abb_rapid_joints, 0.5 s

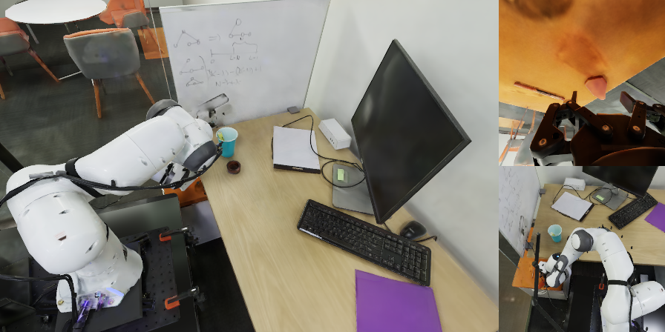R joints 28 80 28 -109 -23 186 -72, 161 535 -188, -29 40 -87, -79 -62 -2, 85. Camera 265 -341 821, 24 62 -74, 95 -31 4
MoveAbsJ [28.3,80.3,28.1,-108.7,-23.5,186.5,-72.2], vmax, fine, tool0;
g_MoveTo 84.9;

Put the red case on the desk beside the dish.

MoveAbsJ [27.0,85.1,28.7,-104.5,-25.1,185.6,-73.6], vmax, fine, tool0;
g_MoveTo 85.6;
